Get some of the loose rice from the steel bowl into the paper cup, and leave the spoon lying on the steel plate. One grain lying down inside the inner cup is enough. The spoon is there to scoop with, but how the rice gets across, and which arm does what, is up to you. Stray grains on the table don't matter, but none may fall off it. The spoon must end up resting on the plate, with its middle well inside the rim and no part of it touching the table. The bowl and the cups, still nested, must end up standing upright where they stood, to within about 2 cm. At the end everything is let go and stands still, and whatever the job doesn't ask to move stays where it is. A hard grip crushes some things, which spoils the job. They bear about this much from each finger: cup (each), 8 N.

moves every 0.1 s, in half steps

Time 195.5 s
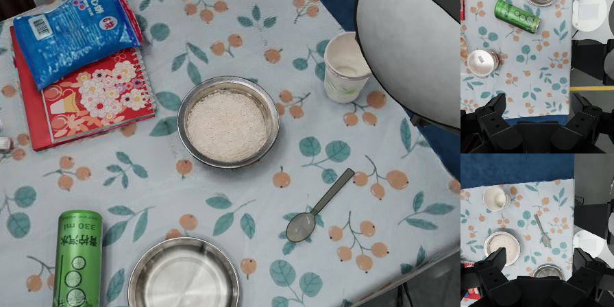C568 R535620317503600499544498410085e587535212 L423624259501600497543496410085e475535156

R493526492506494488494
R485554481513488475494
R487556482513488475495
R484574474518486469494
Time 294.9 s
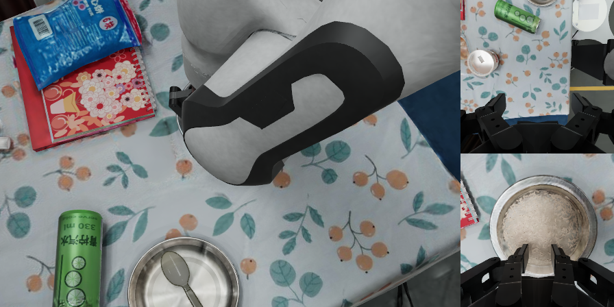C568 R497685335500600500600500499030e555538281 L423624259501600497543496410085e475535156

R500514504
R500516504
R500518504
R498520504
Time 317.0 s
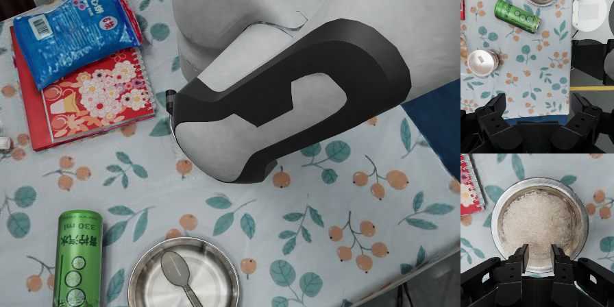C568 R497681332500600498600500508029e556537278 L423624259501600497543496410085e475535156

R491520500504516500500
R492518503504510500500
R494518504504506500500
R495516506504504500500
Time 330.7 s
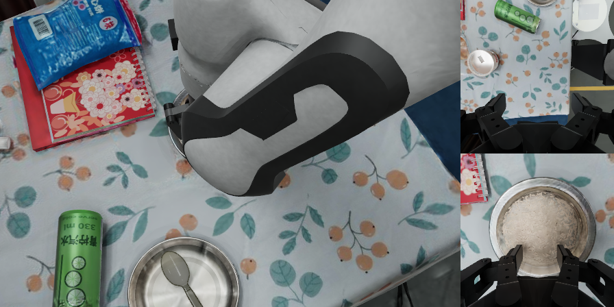C568 R496685332499600500597501522044e555538280 L423624259501600497543496410085e475535156

R504510506501488498500
R504508505501494498500
R504508505
R504508505
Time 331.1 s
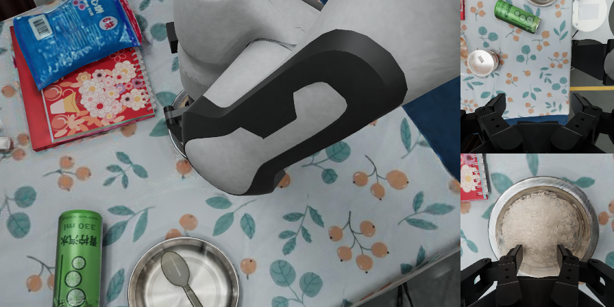C568 R496686332499600499597501525044e555539282 L423624259501600497543496410085e475535156

R505506507
R505504507
R505504507
R505502507
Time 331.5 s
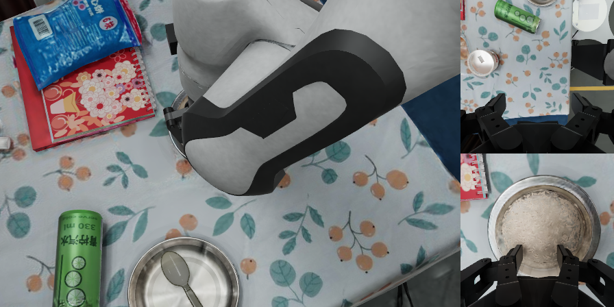C568 R496686332500600499597501525044e555539282 L423624259501600497543496410085e475535156

R505502507
R504502506
R501502503
R498500499
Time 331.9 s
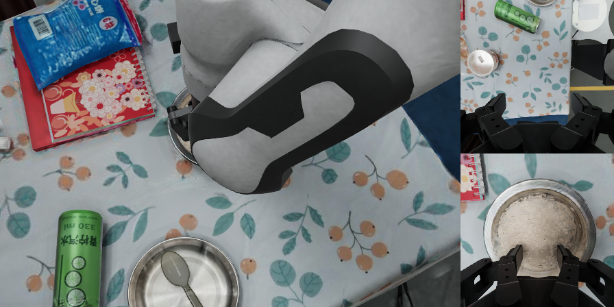C568 R497687333500600500596500527044e555539283 L423624259501600497543496410085e475535156

hold
R496498498
hold
hold
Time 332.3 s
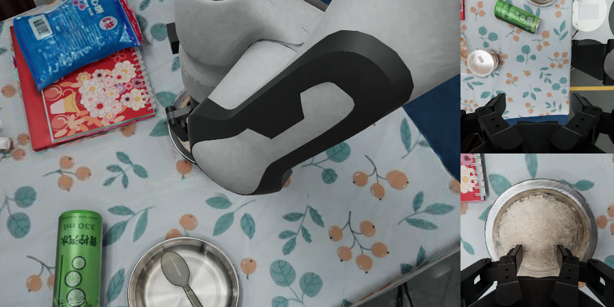C568 R497687333500600500597500526044e555539283 L423624259501600497543496410085e475535156

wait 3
R503502499
R501504498
R500504500
R500506500
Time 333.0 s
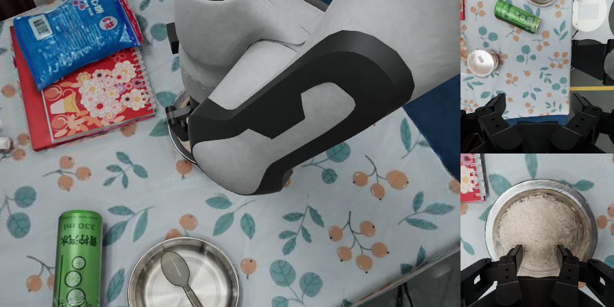C568 R497687333500600500597500526044e555539283 L423624259501600497543496410085e475535156

R500508500
R500508500
R499508502
R498508504
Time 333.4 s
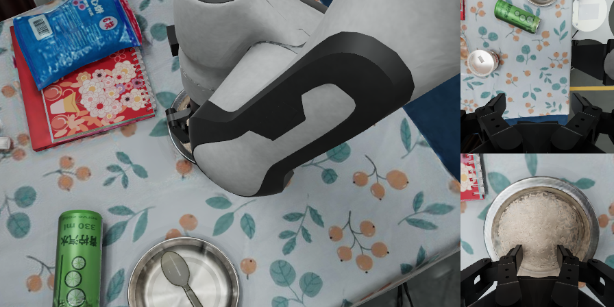C568 R497687332500600500597500526044e555540283 L423624259501600497543496410085e475535156

R498506504
R500506504
R500504504
R500504504
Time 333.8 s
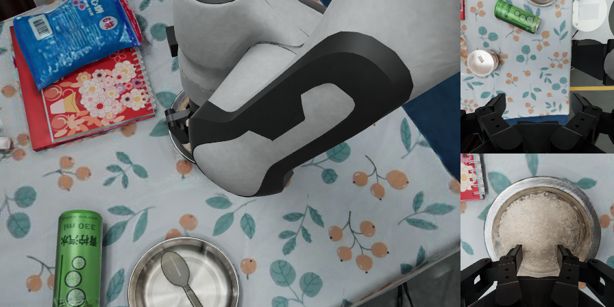C568 R497688332500600500597500526044e555540284 L423624259501600497543496410085e475535156

R500504504
R501502503
hold
hold
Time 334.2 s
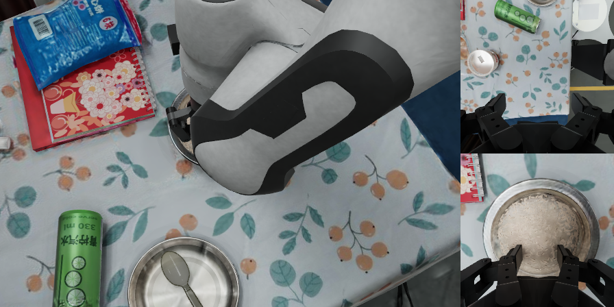C568 R497688333500600500597500526044e555540284 L423624259501600497543496410085e475535156

hold
hold
R499502497500498500494
R501500498500498500494
R501500498500498500488
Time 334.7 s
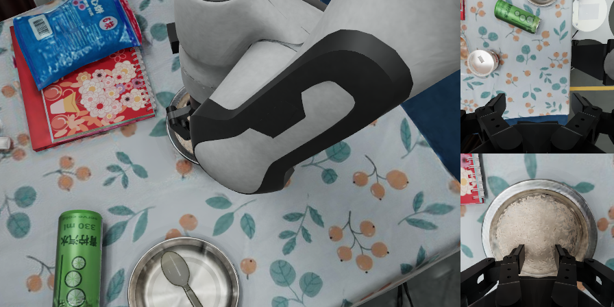C568 R497688334500600500597500526038e555540284 L423624259501600497543496410085e475535156

R500502496498498499493
R501502494498498499487
R500502491498498499493
R500504491498498499493
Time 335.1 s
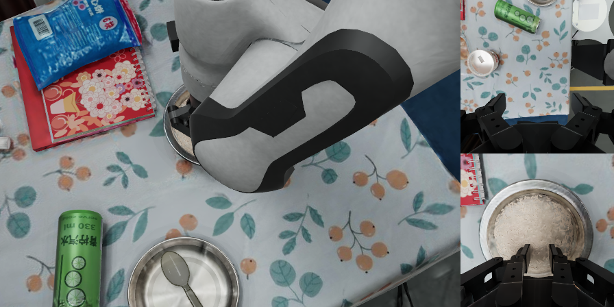C568 R497687334500600501597500526025e555540284 L423624259501600497543496410085e475535156

R500504491
R500504491
R502504492
R502504492
R502504492
R502504492
R502504492
R502504492
R502504492
R504504493
R504504493
R504504493
R504504493498500499475
R504504493498500499475
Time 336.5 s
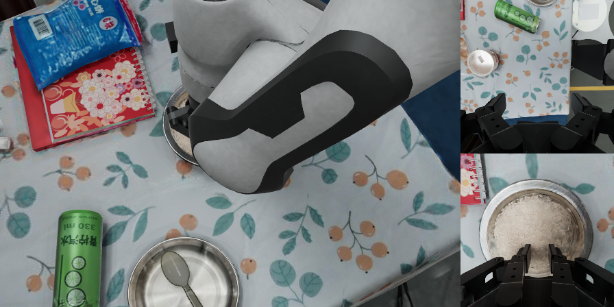C568 R496687334500600501596500526016e555540284 L423624259501600497543496410085e475535156

R504502493498500499476
R505504494498500499491
R506504496498502499494
R506504496498502499494
R506504496498502499494
R506504496
R506502496
R506502496
R506502496
R506502496
R506502496
R506502496
R506502496
R506502496
R506502496
R506502496
R506502496
R506502496
R506502496
R506502496
R506502496
R506502496
R506494496
R506486496
R506466496
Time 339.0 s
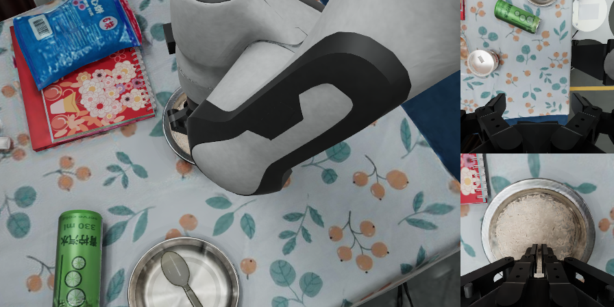C568 R496687333500600501596500527006e555540284 L423624259501600497543496410085e475535156

R506444496
R507444499
R508444506
R510452512
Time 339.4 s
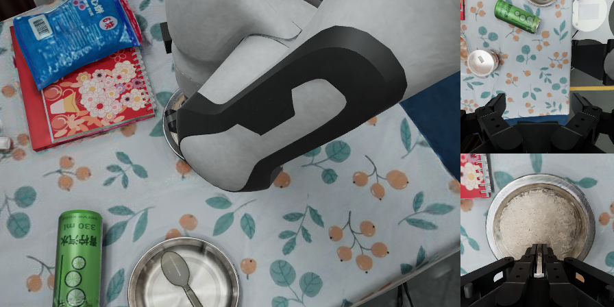C568 R496685332501600498596500526006e555539282 L423624259501600497543496410085e475535156

R510460512
R509464509
R509466509
R510468507
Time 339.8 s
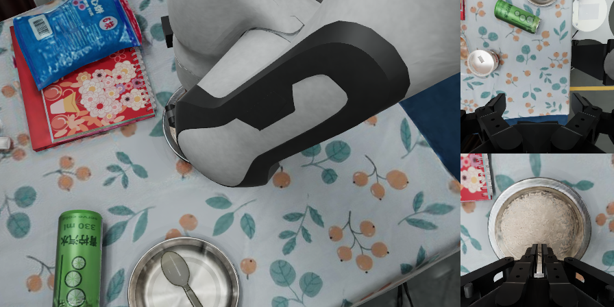C568 R496683332500600498597500526006e556538280 L423624259501600497543496410085e475535156

R508474506
R505484503
R501494498
hold
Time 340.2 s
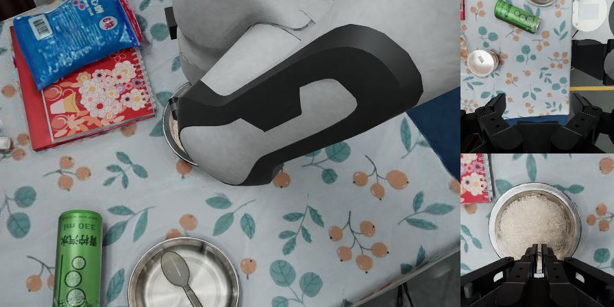C568 R497679333501600501597499526006e557536277 L423624259501600497543496410085e475535156

R496506498
R495506502
R495506502
R494506504
R494506504
R494506504
R494506504
R494506504
R495504504
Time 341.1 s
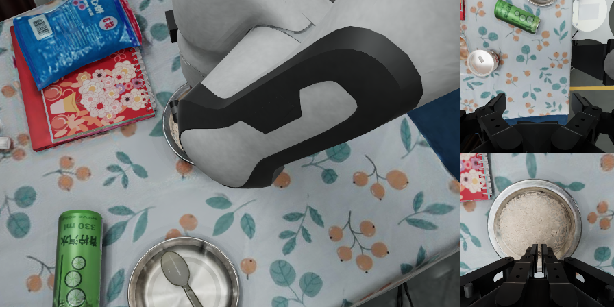C568 R498680332501600500597499526006e557536277 L423624259501600497543496410085e475535156

R495502506
R495500506
R497500505
hold
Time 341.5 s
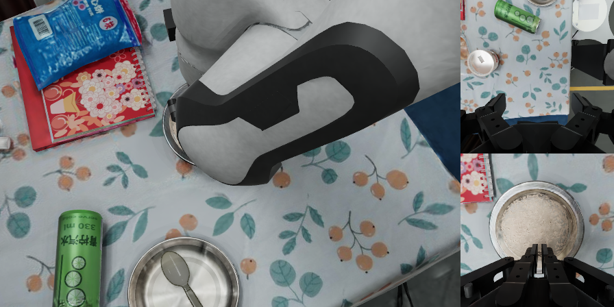C568 R497680333500600500597500526006e557536278 L423624259501600497543496410085e475535156

hold
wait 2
R520468510
R538436517
R563410530
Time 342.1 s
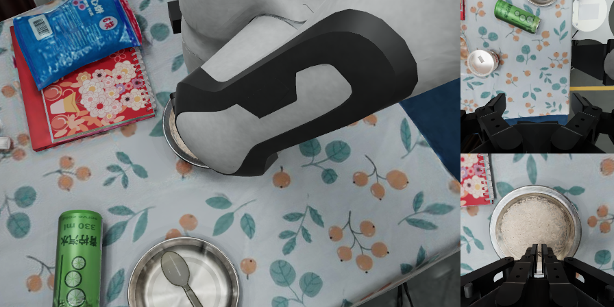C568 R498678335498600499597502525006e558535276 L423624259501600497543496410085e475535156

R585392535
R596400531503498495494
R597416525504498493494
R589438514503498495494
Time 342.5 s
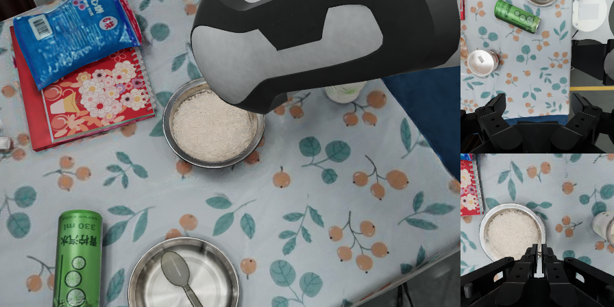C568 R509665343498600500597502526006e561531266 L423624259501600497543496410085e475535156

R592462514
R596476514
R598484515
R596488515
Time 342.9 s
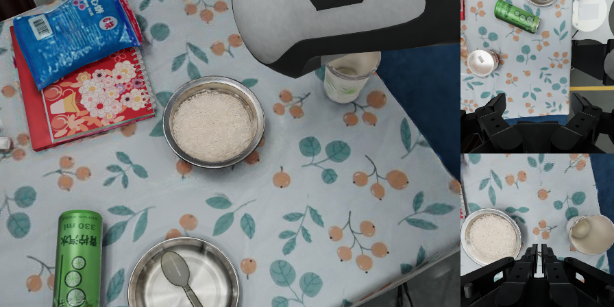C568 R520662348498600501596502526006e563530263 L423624259501600497543496410085e475535156

R588490513
R577490508
R563490503
R547490497
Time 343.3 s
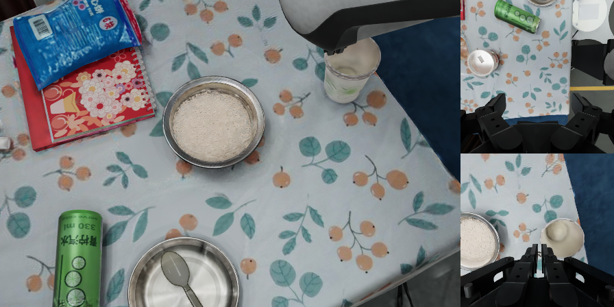C568 R531662353498600501597501526006e565530263 L423624259501600497543496410085e475535156

R537494494
R530498493
R529502492
R529504492
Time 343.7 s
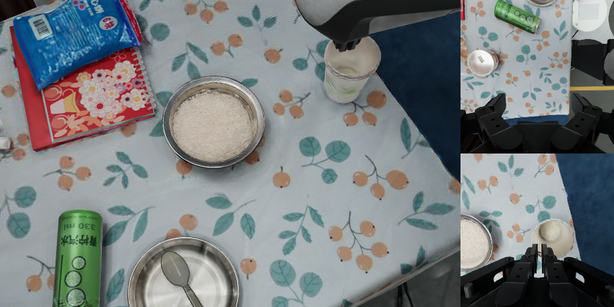C568 R535662354498600501597501526006e565530264 L423624259501600497543496410085e475535156

R528508494
R528510494
R527512496
R524510497
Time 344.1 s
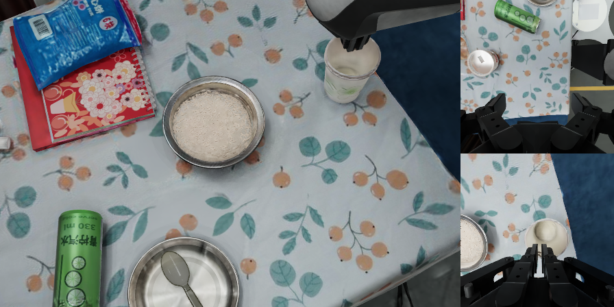C568 R538662355498600500597502525005e566530264 L423624259501600497543496410085e475535156

R518508496
R513506496
R511504497
R511502497
R511502497
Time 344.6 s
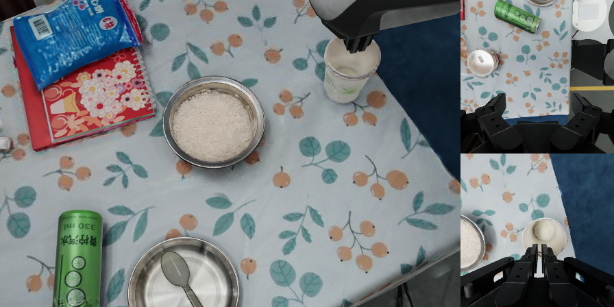C568 R539663355498600500597502525005e566530265 L423624259501600497543496410085e475535156

R511502497
R509502496
R505500494
R503500495
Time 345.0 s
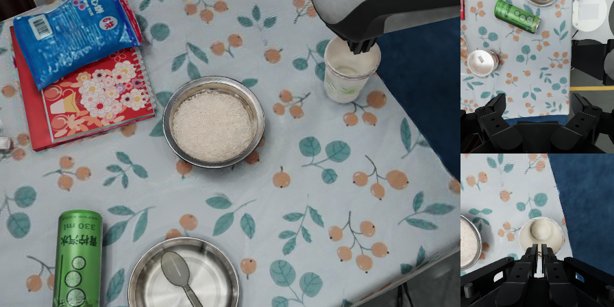C568 R540664354499600500596501526005e566530265 L423624259501600497543496410085e475535156

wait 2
R498496499
R498496499
R498496499
R500496500
R501496498
R501496498
R501496498
hold
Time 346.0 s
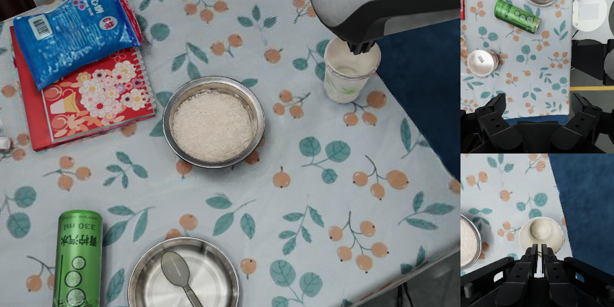C568 R540664354499600500596500527005e566530265 L423624259501600497543496410085e475535156

hold
hold
hold
hold
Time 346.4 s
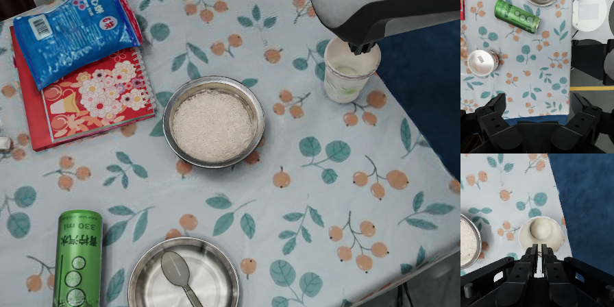C568 R540663354500600500596500527005e566530264 L423624259501600497543496410085e475535156

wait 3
R499514506
R501526512
R500538513
R499546515
R497550514
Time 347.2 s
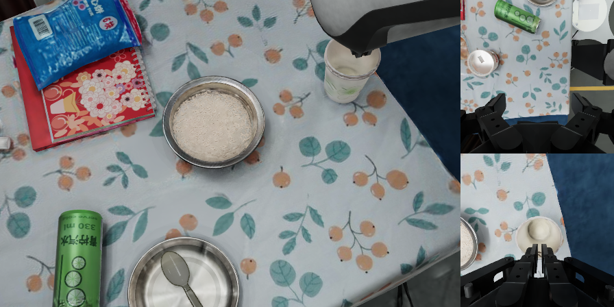C568 R541666354501600501596499527005e566531266 L423624259501600497543496410085e475535156

R495542513
R497538514
R497534514
R497532514
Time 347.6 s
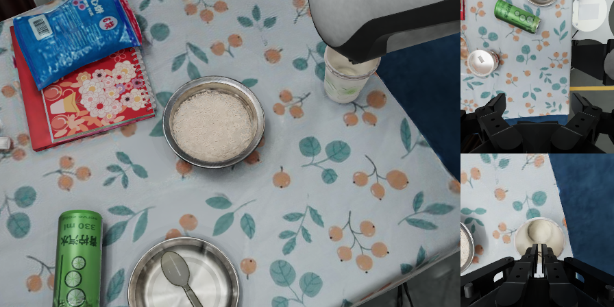C568 R540669354500600500596500527005e567532269 L423624259501600497543496410085e475535156

R497534514
R500536513
R500532513499500502514
R500526513499500502506
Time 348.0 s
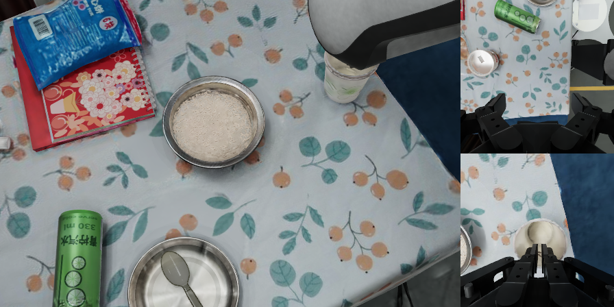C568 R540672354500600500596500527011e567532271 L423624259501600497543496410085e475535156

R500520513499500502506
R500518513500500500495
R502516514
R500516513
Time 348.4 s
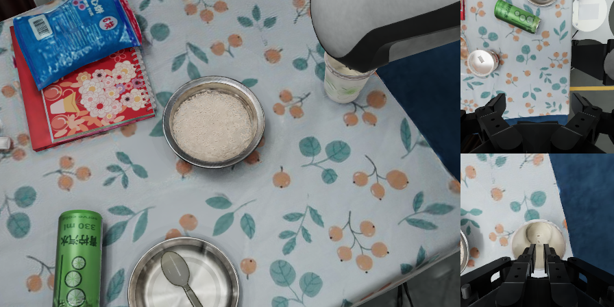C568 R541673355501600501596499527011e567533273 L423624259501600497543496410085e475535156

R496512512
R493506510
R492500507
R492496503
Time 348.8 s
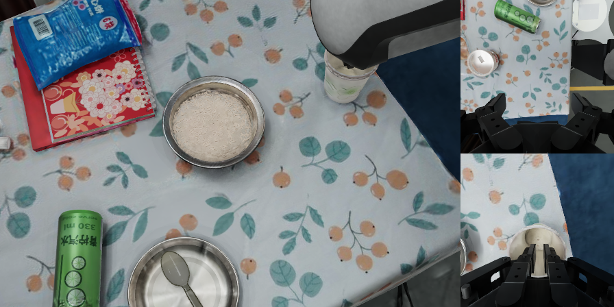C568 R540675356500600500596500527011e568534275 L423624259501600497543496410085e475535156

R496496498
R500496496
R505496496
R506496496
R505496496
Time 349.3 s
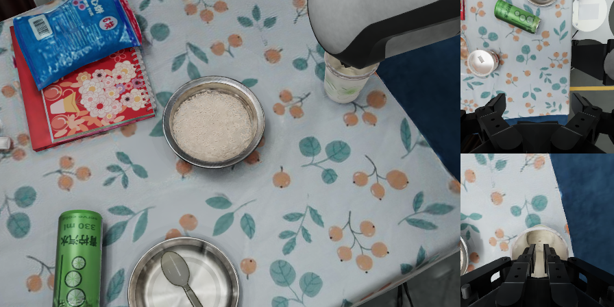C568 R540675356500600500596500527011e568534275 L423624259501600497543496410085e475535156

R505496496
R503496495
R503496495
R503496495
R503496495
R502496496
R502496496
R502498496
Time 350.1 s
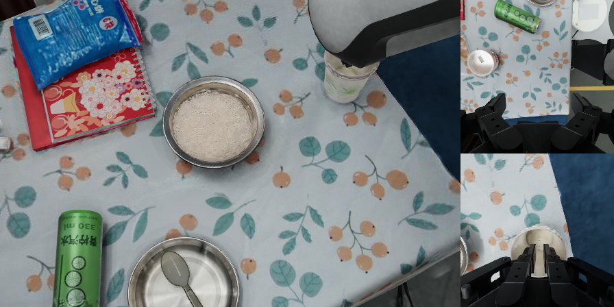C568 R540674356500600500596500527011e568534275 L423624259501600497543496410085e475535156

hold
hold
hold
hold
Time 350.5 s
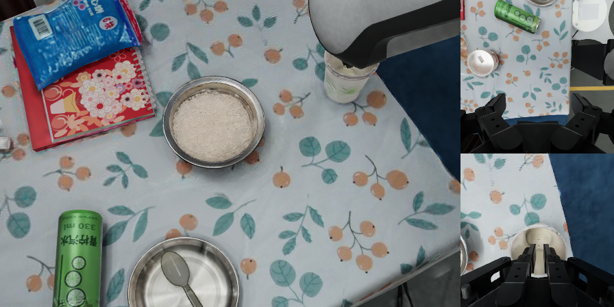C568 R540674356500600500596500527011e567534274 L423624259501600497543496410085e475535156

hold
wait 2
R499474502
R499448502
R496426498
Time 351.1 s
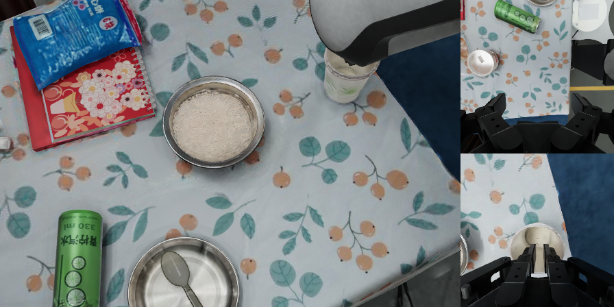C568 R541671356501600500596499526011e567533272 L423624259501600497543496410085e475535156

R488412496
R459436483498506504500
R431466473497510505500
R416494466496514507500
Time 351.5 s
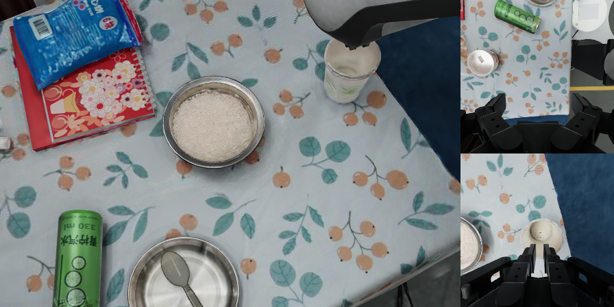C568 R537662354503600502597497525011e565530264 L423624259501600497543496410085e475535156

R406520460496518507494
R405532458496520507494
R406536460496520507495
R404540464498520508500
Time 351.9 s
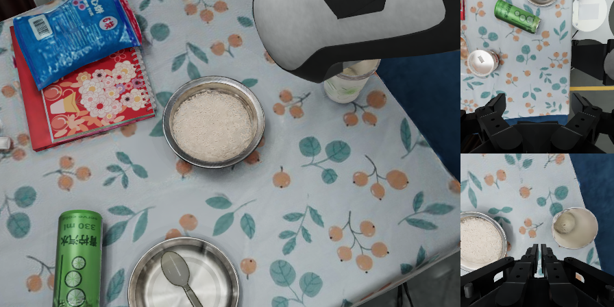C568 R525664347503600501599497517005e563530263 L423624259501600497543496410085e475535156

R402544468498520508500
R405546471499518506500
R405550471497518505490
R404554473497518505494
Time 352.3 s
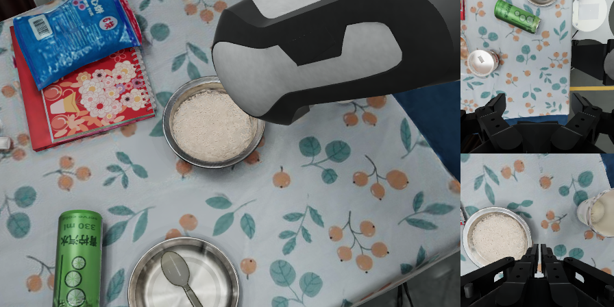C568 R513668341502600501600498508003e561531266 L423624259501600497543496410085e475535156

R406554477497518505495
R420562486497514505500
R433568495497510505500
R453574505497508505500
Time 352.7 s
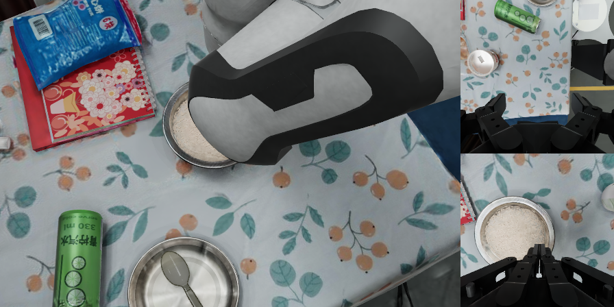C568 R504675336502600501600498503001e558533271 L423624259501600497543496410085e475535156

R467578512497506505499
R476570517497504505499
R479558519497504505499
R484544519497504505499
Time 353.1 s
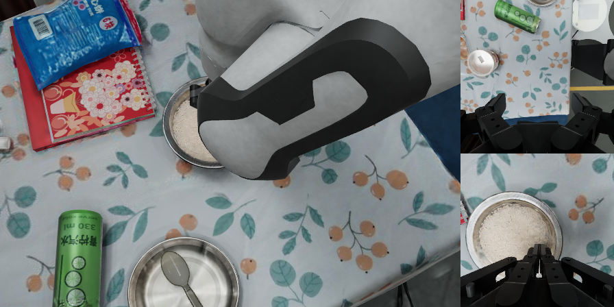C568 R503683336502600501600498502001e557537278 L423624259501600497543496410085e475535156

R488532519
R494522517
R498518517
R501516516
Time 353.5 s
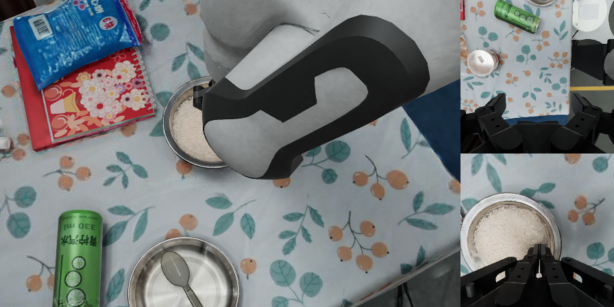C568 R504684336501600500600499501001e557537280 L423624259501600497543496410085e475535156

R504516513
R507514513
R510514512
R513514509
